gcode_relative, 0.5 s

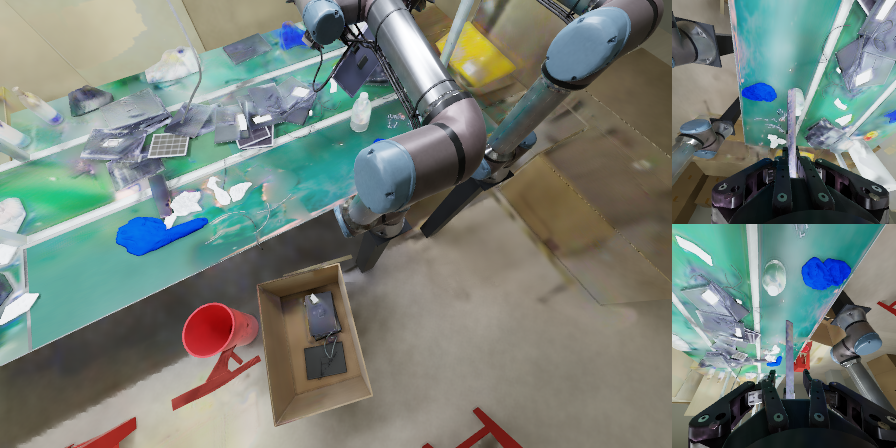R 438 110 1212, -14 78 -62, -98 -18 0, 47. L 417 215 1221, 10 -60 -79, 98 18 -1, 12. Camera -263 629 1728, 34 -17 -93, -46 -89 0

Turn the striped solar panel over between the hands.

T1 G91 G1 X0.0 Y0.0 Z0.0 A0.0 B0.0 C0.0 S0.0
T2 G91 G1 X-0.1 Y0.2 Z-0.4 A0.0 B-0.1 C0.0 S48.2
